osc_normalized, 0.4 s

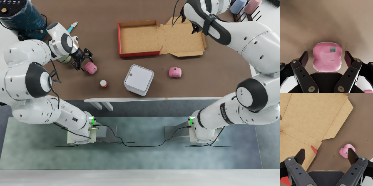R 471 -261 268, -1 1 -100, -82 -57 0, 87. L 353 364 22, -25 -30 -92, 78 -62 -1, 85. Camera -156 16 1131, 27 0 -96, -1 -100 0

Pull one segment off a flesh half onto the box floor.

[0.000, 0.000, 0.000, 0.000, 0.000, 0.000, -0.99, 0.002, 0.000, 0.003, -0.006, -0.002, -0.001, 0.07]
